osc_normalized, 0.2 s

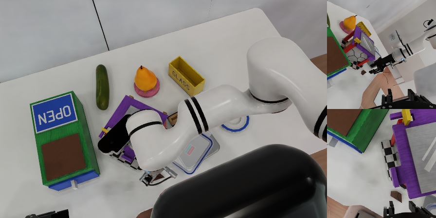R 224 31 69, 0 0 -100, 48 -88 0, 41. L 178 241 224, -5 -93 -37, -51 -29 81, 42. Camera 99 56 767, 38 -15 -91, -36 -93 0

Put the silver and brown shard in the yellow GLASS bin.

[-0.004, -0.002, -0.114, 0.004, 0.002, -0.001, -0.32, 0.000, 0.000, 0.000, 0.000, 0.000, 0.000, -0.36]
